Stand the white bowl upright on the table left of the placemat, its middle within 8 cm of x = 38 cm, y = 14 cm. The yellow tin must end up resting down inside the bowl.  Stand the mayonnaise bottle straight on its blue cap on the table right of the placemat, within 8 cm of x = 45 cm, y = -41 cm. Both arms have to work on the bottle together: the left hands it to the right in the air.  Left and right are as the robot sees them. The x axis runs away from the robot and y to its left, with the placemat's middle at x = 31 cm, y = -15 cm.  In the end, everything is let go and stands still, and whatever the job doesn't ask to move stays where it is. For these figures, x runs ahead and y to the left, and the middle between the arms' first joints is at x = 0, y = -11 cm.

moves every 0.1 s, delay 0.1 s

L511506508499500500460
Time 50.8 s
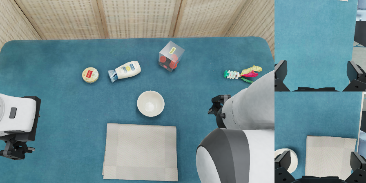C568 R555638276501600504502504400085e558556155 L430640273502600500504500400085e433556155

L522512515499500500460
L530516522498500500460
L529514522499500500466
L526512520499500500475
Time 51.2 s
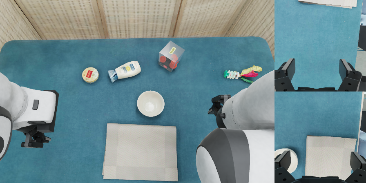C568 R555638276501600504502504400085e558556155 L439645279502600499503499400059e433553163

L519509513499500500484
L519510514499500500493
L522510517499500500500
L530514520
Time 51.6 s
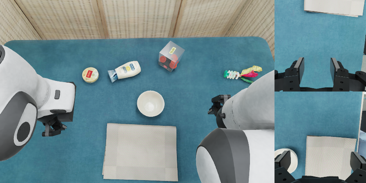C568 R555638276501600504502504400085e558556155 L447649285502600498503498400038e434550173

L521511515
L518510515499500500500
L521510515
L530515521498500500500
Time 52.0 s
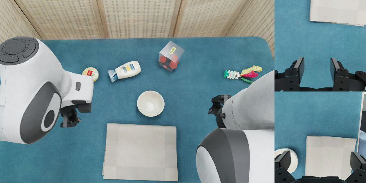C568 R555638276501600504502504400085e558556155 L456654292502600496503496400038e435548183

L521512515
L517509515
L521509516499500500500
L530515520
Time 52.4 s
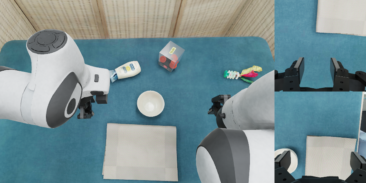C568 R555638276501600504502504400085e558556155 L465659298502600495503495400038e437548195

L521512516
L517509515499500501500
L520509515
L530515520498500500500
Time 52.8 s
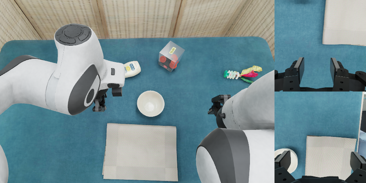C568 R555638276501600504502504400085e558556155 L474663305502600493503493400038e439550206

L521513515
L517509515
L521508516499500501500
L530515520
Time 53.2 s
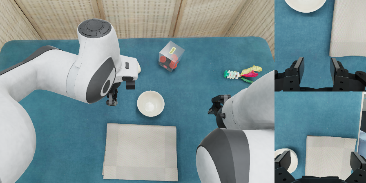C568 R555638276501600504502504400085e558556155 L481668310502600491503491400038e441553215

L521513516
L516509515498500500500
L520508516
L530515520498500501500
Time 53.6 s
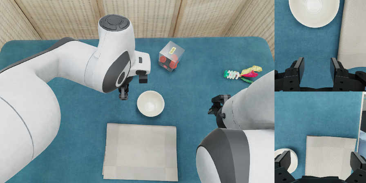C568 R555638276501600504502504400085e558556155 L490673317502599490503490401038e444557226

L522513515
L518509514498500501500
L519508516
L528515521497500500500
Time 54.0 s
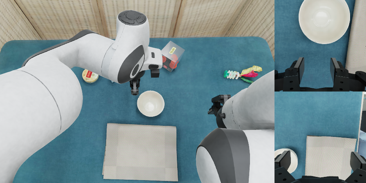C568 R555638276501600504502504400085e558556155 L500677323501599488503488401038e447564236

L522514514
L517512513497500501500
L515513511497501501500
L520519512497501501500
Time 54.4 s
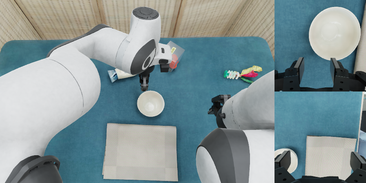C568 R555638276501600504502504400085e558556155 L509683330502599484502484401038e452573245

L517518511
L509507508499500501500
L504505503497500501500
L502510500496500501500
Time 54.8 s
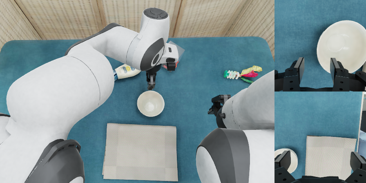C568 R555638276501600504502504400085e558556155 L515689334501598481502481402038e456581251

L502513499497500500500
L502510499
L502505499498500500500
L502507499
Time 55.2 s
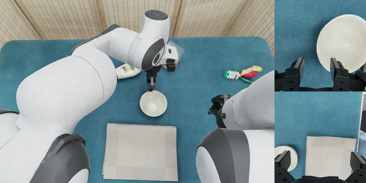C568 R555638276501600504502504400085e558556155 L515693333500597477502477403038e457584253

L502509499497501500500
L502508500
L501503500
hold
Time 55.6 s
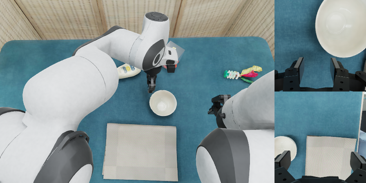C568 R555638276501600504502504400085e558556155 L516696333500597475501475403038e458587255

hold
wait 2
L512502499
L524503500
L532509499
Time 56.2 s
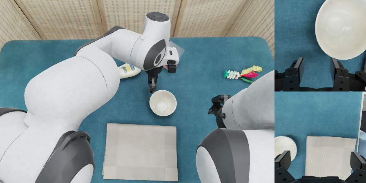C568 R555638276501600504502504400085e558556155 L518696333500597474501474403038e459588255

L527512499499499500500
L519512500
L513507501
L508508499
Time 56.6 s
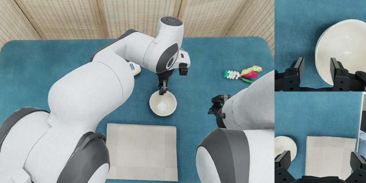C568 R555638276501600504502504400085e558556155 L529701332501596474502474404038e464595257

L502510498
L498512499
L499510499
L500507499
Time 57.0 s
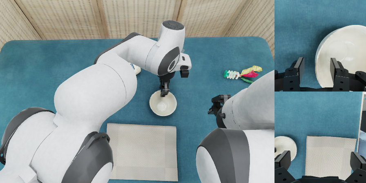C568 R555638276501600504502504400085e558556155 L530704331501596473502473404038e465597257

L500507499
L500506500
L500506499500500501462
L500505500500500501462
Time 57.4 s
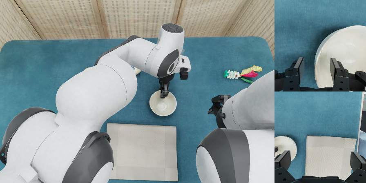C568 R555638276501600504502504400085e558556155 L530707330501596473502473404037e465597258

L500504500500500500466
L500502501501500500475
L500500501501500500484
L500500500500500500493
